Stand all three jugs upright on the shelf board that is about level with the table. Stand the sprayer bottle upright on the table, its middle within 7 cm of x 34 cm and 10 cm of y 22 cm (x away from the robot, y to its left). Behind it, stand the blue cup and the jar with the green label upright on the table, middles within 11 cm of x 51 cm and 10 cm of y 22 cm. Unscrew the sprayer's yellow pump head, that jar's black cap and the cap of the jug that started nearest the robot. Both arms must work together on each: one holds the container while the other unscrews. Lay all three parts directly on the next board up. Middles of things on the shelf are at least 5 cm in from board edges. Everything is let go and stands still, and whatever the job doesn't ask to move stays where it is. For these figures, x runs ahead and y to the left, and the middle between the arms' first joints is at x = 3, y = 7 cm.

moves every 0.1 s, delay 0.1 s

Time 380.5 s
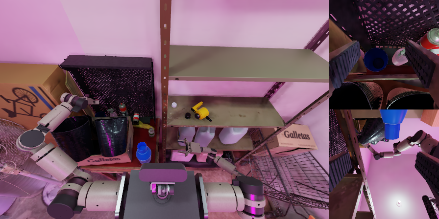C551 R529736352404473500500500400075e639747298 L368700424499580560600500503056e362634314

L495491502503499501500e539475498
L493491503503498501500e543478501
L493492503503498500500e549480504
L494493503e548482505
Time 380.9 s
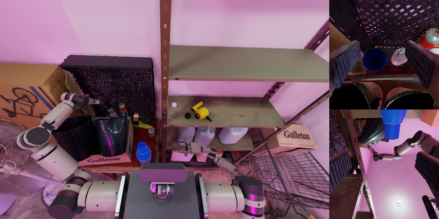C551 R529736352404473500500500400075e639747298 L369700424499580559600500502056e370629313

L494491504503499500500
L493489505504498501500
L494491504504498501500e539485503
L494491503503498500500e537486503
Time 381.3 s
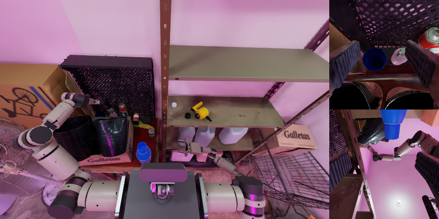C551 R529736352404473500500500400075e639747298 L369700424499581559600500502056e373628314

L493489504504498500500
L492487505505498500500
L492488505504498501500e527490501
L494495502e524493503
